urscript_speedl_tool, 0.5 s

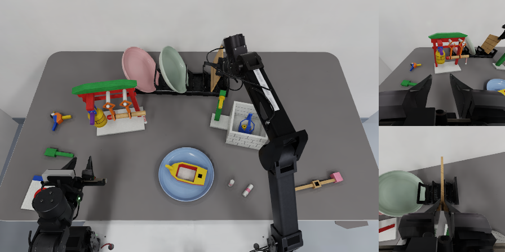R 128 707 590, -15 79 60, 97 22 -5, 6. L -310 691 232, -1 34 94, 100 0 1, 40. Camera 880, 1 89 45, 100 -1 0

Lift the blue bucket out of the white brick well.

speedl(in_tool([-0.002, 0.002, 0.005, -0.02, 0.01, 0.02]), a=5) # right
rq_move(255) # right
speedl(in_tool([0.000, 0.000, 0.000, 0.00, 0.00, 0.00]), a=5) # left
rq_move(137) # left
